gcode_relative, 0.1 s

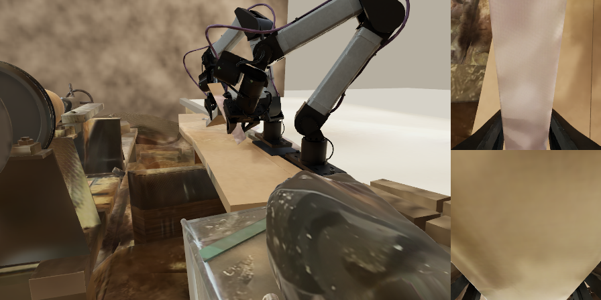R 148 -300 107, 2 46 -89, -100 8 3, 75. L 160 -17 108, 12 -58 -81, -99 -15 -4, 37. Camera 356 782 263, -19 -95 -25, -98 20 -1

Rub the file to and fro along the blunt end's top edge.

T1 G91 G1 X0.0 Y0.0 Z0.0 A0.0 B0.0 C0.0 S34.1
T2 G91 G1 X1.4 Y4.8 Z-2.1 A0.2 B0.2 C1.3 S34.2
